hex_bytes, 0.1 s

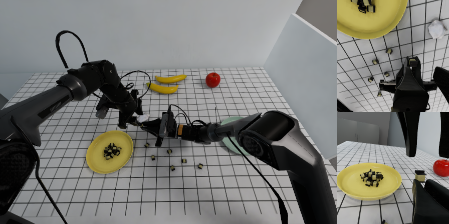R -107 496 327, -98 5 18, 18 -13 98, 12. L -125 445 331, 20 97 10, 19 -14 97, 40. Camera 583, -2 78 63, 100 3 0

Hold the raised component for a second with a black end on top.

800800800800800800FFF800800800800800800991
